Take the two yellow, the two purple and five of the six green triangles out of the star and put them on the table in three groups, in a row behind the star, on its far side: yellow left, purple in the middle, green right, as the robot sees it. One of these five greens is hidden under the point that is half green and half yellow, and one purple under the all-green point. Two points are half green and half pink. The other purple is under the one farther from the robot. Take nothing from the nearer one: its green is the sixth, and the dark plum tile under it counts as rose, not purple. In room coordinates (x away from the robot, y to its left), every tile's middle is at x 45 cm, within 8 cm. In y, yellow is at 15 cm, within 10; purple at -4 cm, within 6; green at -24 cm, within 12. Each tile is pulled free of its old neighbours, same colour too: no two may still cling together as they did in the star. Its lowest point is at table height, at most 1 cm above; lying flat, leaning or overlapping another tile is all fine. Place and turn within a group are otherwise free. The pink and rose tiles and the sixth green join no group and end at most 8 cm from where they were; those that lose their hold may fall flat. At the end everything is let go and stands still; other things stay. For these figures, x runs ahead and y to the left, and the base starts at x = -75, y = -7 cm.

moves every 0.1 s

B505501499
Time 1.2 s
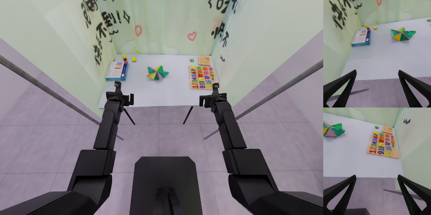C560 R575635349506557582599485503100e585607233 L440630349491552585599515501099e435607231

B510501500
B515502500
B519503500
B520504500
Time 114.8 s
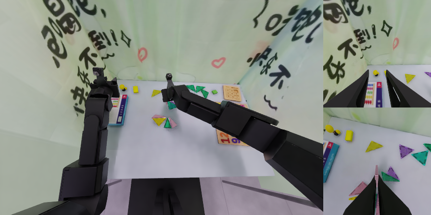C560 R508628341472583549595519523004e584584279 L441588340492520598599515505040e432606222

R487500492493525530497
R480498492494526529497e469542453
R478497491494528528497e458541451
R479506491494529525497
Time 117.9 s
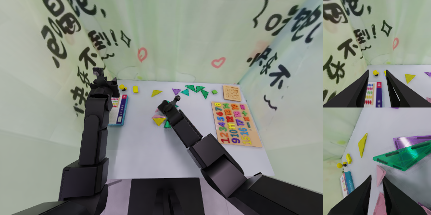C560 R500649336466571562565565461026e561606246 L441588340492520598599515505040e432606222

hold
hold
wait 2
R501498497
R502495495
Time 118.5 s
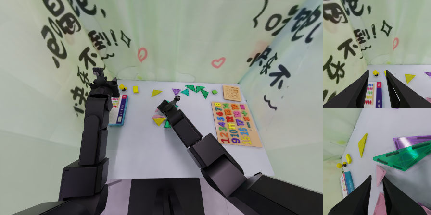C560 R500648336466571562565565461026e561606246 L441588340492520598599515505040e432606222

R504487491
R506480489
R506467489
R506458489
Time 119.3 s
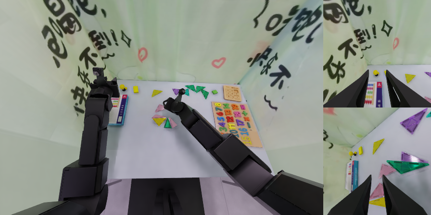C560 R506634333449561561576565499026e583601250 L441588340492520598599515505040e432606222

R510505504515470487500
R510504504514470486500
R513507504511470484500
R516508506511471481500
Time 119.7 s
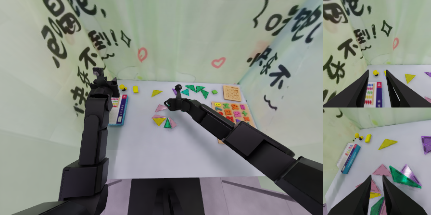C560 R508634334435561545576547546026e596591262 L441588340492520598599515505040e432606222

R514506507509472480500
R512506505507471479500
R512505506506472478500
R513504508505473477500e496475532
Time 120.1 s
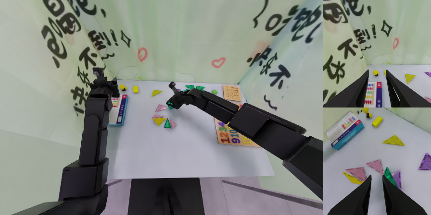C560 R511636334440576524557520579026e599579277 L441588340492520598599515505040e432606222

R512504507504474475500e490476532
R509504507502476475500
R504511506501475474500
R502519508501476475500
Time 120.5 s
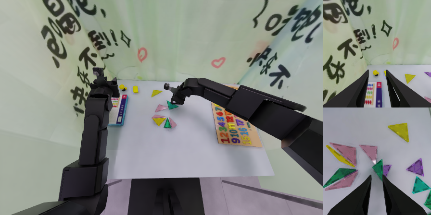C560 R518638337462592510533503594026e595569288 L441588340492520598599515505040e432606222

R499521504499487485500
R497516502499498494500
R498508499
R496505497
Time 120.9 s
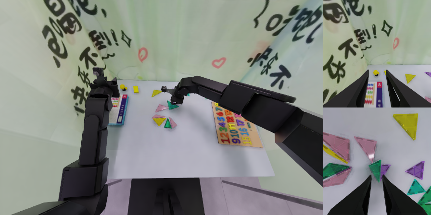C560 R519643339474596506524500597026e588566293 L441588340492520598599515505040e432606222

R493502497
R493502497
R493502497
R493502497
R493503497
R494502498
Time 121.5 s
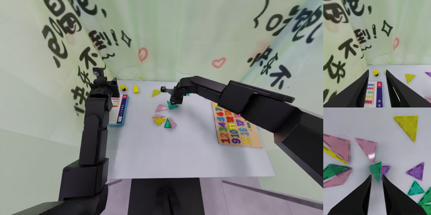C560 R518642339474596506523500597026e588566293 L441588340492520598599515505040e432606222

R497501499
hold
R499501499
R499502499
R499501499
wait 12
R498503499
R498505499
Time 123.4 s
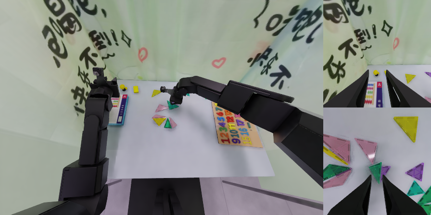C560 R517643339475596507523499597026e587567293 L441588340492520598599515505040e432606222

R498506498
R499507499500501501500
R501508499
R501508499
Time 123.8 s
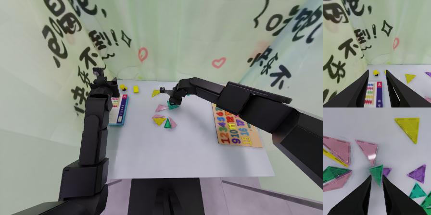C560 R516644339473596507523499597026e587567293 L441588340492520598599515505040e432606222

R500508500
R499508500
R500509500
R500509499
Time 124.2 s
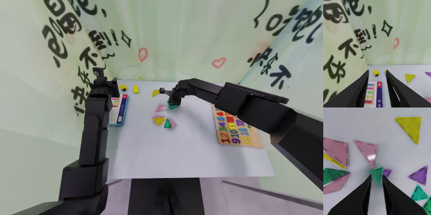C560 R516646339473596508523499597026e585568293 L441588340492520598599515505040e432606222

R501509499
R500509499
R500509499
R500509499
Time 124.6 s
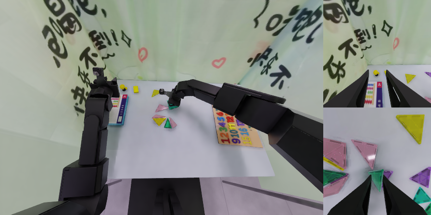C560 R515648339473596508524499597026e584569294 L441588340492520598599515505040e432606222

R500507499
R501505499
R502503501499500499489
R502503503499500499489
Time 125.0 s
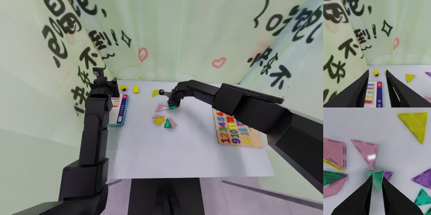C560 R515649339473596507523499597019e583569294 L441588340492520598599515505040e432606222

R502501503500500499490
R504500503500500500493
R505498501500500500493
R507496500500501499494
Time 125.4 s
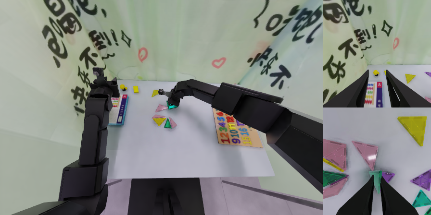C560 R514649339473596507522499598013e583568294 L441588340492520598599515505040e432606222

R507496498500501499493
R509496497500501500495
R511497495499502500495
R509497493
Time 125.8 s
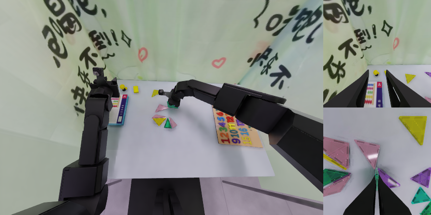C560 R515647337474596507522499598004e584569293 L441588340492520598599515505040e432606222

R506497493
R505495493
R507487497
R507480500
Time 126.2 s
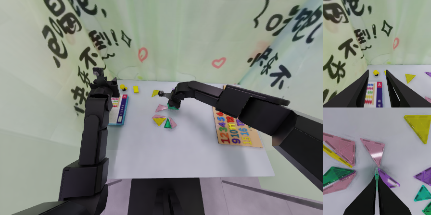C560 R515645334475597506522500598003e587569292 L441588340492520598599515505040e432606222

R505474504
R504472505
R504472505
R505469508
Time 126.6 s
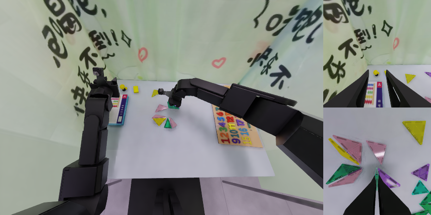C560 R515638332475597504522501598003e590568292 L441588340492520598599515505040e432606222

R506477509
R506487508
R507495506e505501497
R507496506e505501497
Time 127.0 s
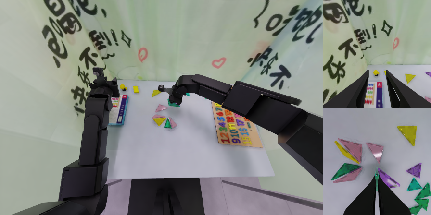C560 R515633334474596506522500597003e591566292 L441588340492520598599515505040e432606222

R505497504
R505499503
R504499503
R504499503
R505500502
R504500502
R504499503
R505499503
R505499503
R504499502
R504500502
R504499502
R504499503
R504499503
R504499503
R504499503
R504500502
R504500502
R504500502
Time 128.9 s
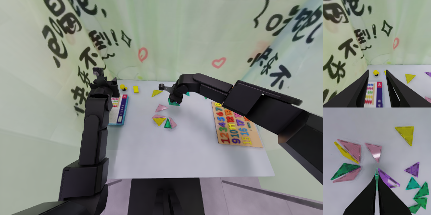C560 R516633335474596506523500597004e592567291 L441588340492520598599515505040e432606222

R503500502
R503500501
R504500515498508513497
R505500528495515526497
R515506529492522528497
R518513521491523527497
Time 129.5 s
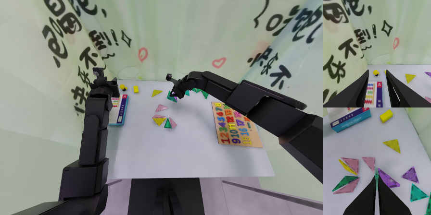C560 R514629343446584509535513593004e595568289 L441588340492520598599515505040e432606222

R512514512491522527497
R508512512492523527497
R507509514493523526497
R507510512492522525497
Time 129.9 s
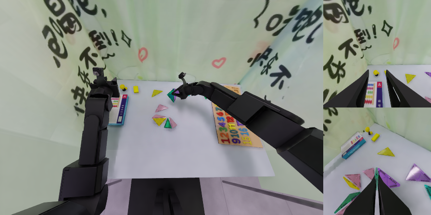C560 R518631350420554525552542574004e597577280 L441588340492520598599515505040e432606222

R505510513492524525497
R499509513492525526497e483530477
R494508510492525526497e478532475
R494508511491527526497
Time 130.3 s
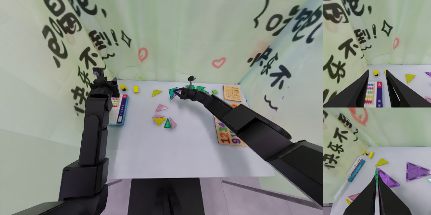C560 R521633356419527552554568549004e592587271 L441588340492520598599515505040e432606222

R497508511490528523497
R497506512489528522497
R494503509490527521497
R490499510491526520497
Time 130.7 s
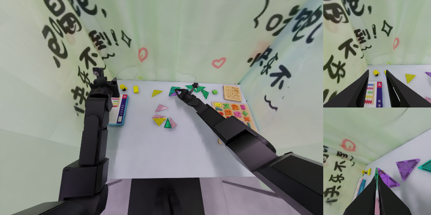C560 R524636362441517579546587515004e584596263 L441588340492520598599515505040e432606222

R490497511490527520497
R491498512489528519497
R492498511487529518497
R491498511485529516497e453512491
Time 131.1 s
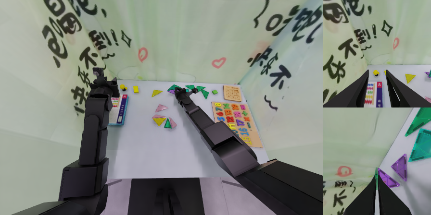C560 R526638368476525594526595482004e571601258 L441588340492520598599515505040e432606222

R491504514485528515497
R492513517485528515497
R492520510489516508497
R493512507497504503497
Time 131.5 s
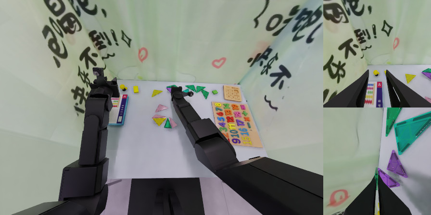C560 R525642372500537593503593463004e557601261 L441588340492520598599515505040e432606222

R495513502
R497518501
R497515504e502492517
R496518503497500501497e501491518
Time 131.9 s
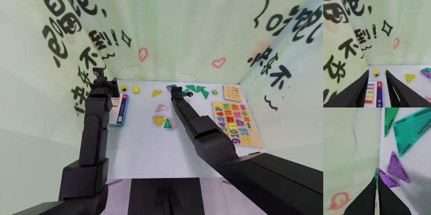C560 R525644375500535594500594465004e556599265 L441588340492520598599515505040e432606222

R493521501497497498497
R500523502496499498497
R498523501495500498497
R496525498495500499497
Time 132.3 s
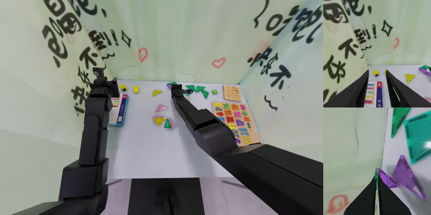C560 R526644380501533595502594467004e556595272 L441588340492520598599515505040e432606222

R494525494494499500497
R493525491493499500497
R493524487493499500497
R493524486493499500497
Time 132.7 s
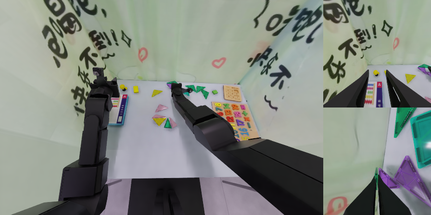C560 R526644383500532595502595468003e555592276 L441588340492520598599515505040e432606222

R493513485494499500497
R494503485494499500497
R495493485497499501497e511514480
R499483492e514509486
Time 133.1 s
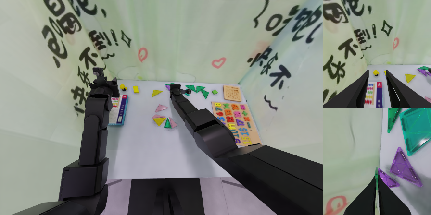C560 R523645379500539592500592461003e556595271 L441588340492520598599515505040e432606222

R501469500502499498497
R497458503
R492468503503498501497
R494484501503498501497
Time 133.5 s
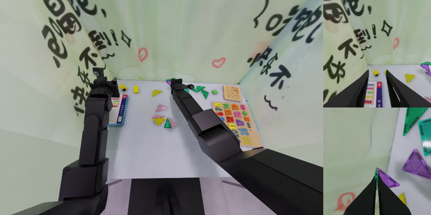C560 R524633379500538593502593462003e560597268 L441588340492520598599515505040e432606222

R498500498
R499504497
R498504497
R498504497
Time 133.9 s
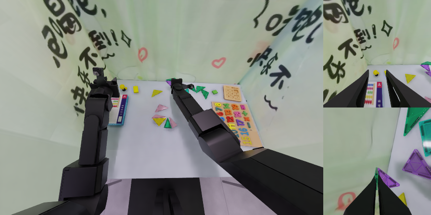C560 R524633379500538593502593462004e560597268 L441588340492520598599515505040e432606222

R499503498
R499502499
hold
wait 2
R499514487
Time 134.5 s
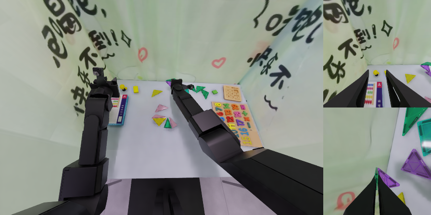C560 R524633379500538593502593462004e561597268 L441588340492520598599515505040e432606222

R499527475
R500534477
R501529489
R502520502
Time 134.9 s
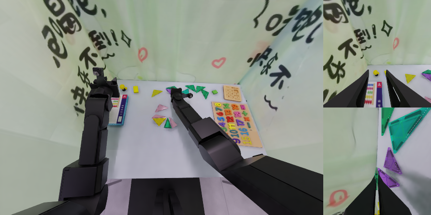C560 R524645371499538593501593462004e561600263 L441588340492520598599515505040e432606222

R499511510
R498515509
R496521505497500499497
R494523505496500499497
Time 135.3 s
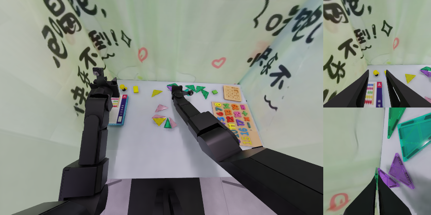C560 R526644378500534594502594466004e559596270 L441588340492520598599515505040e432606222

R494525504496500499497e488484525
R495528501494500499497
R496530498493499497497
R496529494493500498497
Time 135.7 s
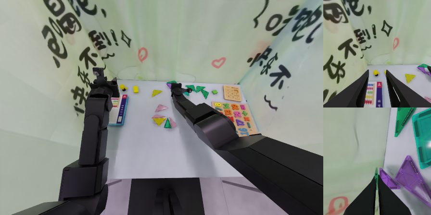C560 R525644384500531595502595469003e556589280 L441588341492520598599515505040e432606222

R496529491492500499497
R497529486492500499497
R497529483492500499497
R497515481492500500497
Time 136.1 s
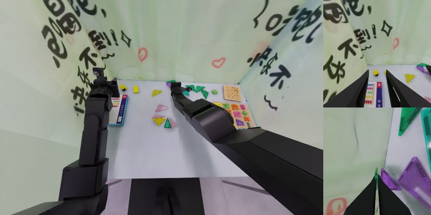C560 R524645386500533594503594467003e554586283 L441588341492520598599515505040e432606222

R497502482492500500497
R499491481
R503482492
R501469500
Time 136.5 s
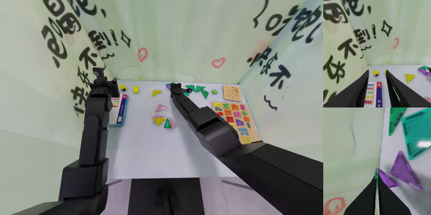C560 R524645379500541591502591459003e559594274 L441588340492520598599515505040e432606222

R498456505504500500497
R496463506505500501497
R496479505504499501497
R498497501e504499502
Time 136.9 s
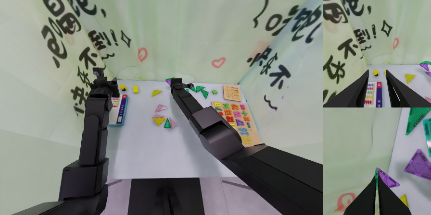C560 R524633381499538593502593462004e562595271 L441588340492520598599515505040e432606222

hold
hold
R502499502
R502499502
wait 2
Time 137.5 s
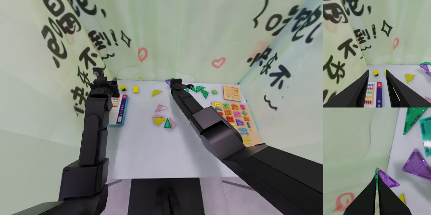C560 R524634380499538592502592462004e563595271 L441588340492520598599515505040e432606222

hold
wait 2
R500513484
R500526468
R499533471
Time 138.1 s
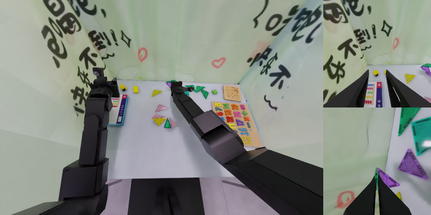C560 R524639374500537593501593463004e563597268 L441588340492520598599515505040e432606222

R498531483
R498519501
R495512510
R494518508
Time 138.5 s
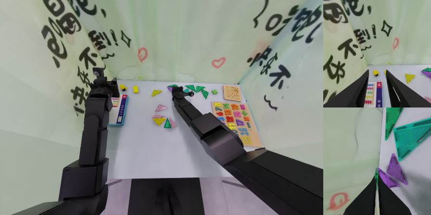C560 R527644375501535594502594465004e562596269 L441588340492520598599515505040e432606222

R491524505497500500497
R492526505496500500497
R493530503494499500497
R496532500493500499497
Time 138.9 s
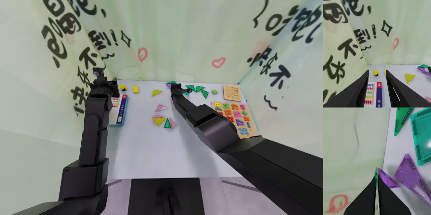C560 R525644383499530595502595470004e557590279 L441588340492520598599515505040e432606222

R498535497492501499497
R498535492491501499497
R499534490493501500497e485494514
R499533488493500500497e486494513
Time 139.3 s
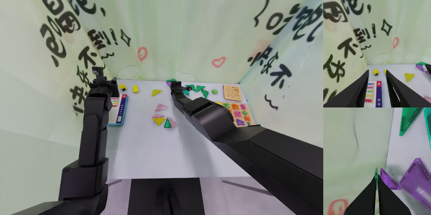C560 R523643389500530595501595470003e551583287 L439587342492521597599515505040e430606223

R497534484491499498497
R498517479492500499497
R498502479491500499497 L500497501
R497490477497498501497e532542455 L500497501
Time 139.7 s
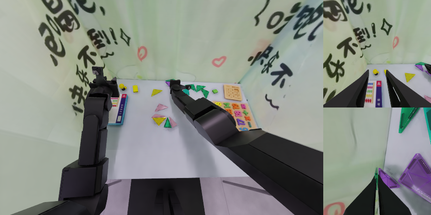C560 R522642387500538592502592462003e554586284 L439587342492521597599515505040e430606224

R499481485 L500497501
R496469495 L500497501
R493457503503499501497 L500497501
R492464505504499502497 L500498500
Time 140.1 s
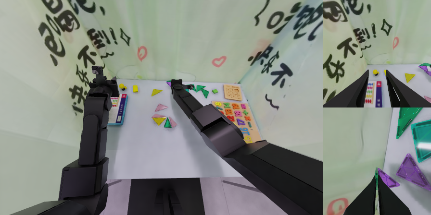C560 R523635383501540592503591460003e561593276 L439586342492521598599515505040e430606224

R493479504504499502497
R496495501
R498499500
R498499500
R498499500
R498499500
R498499500
R498499500
R498498500
R498498500
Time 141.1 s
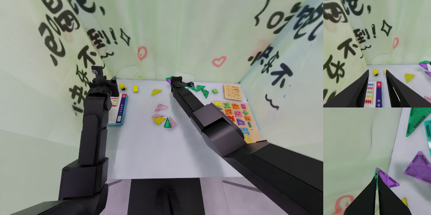C560 R522631384500538592503592462004e562593276 L439586342492520598599515505040e430606224

R498498501
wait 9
R499508500e500508500 L499507500e500508501
R499509500e500509500 L500508500e500509501
R499510499e500510499 L499509500e500509500
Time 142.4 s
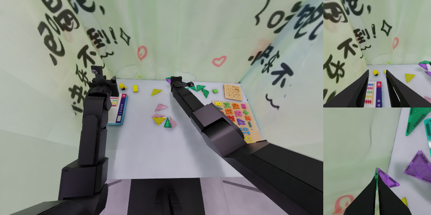C560 R522631384500538593502593462004e562593276 L439585342492520598599515505040e430606224

R500509499e500509499 L500509500e500508500
R500507500e500507500 L500509500e500507501
R501505500e501507500 L500507501e500507502
R500505500e500507500 L500508501e500507501
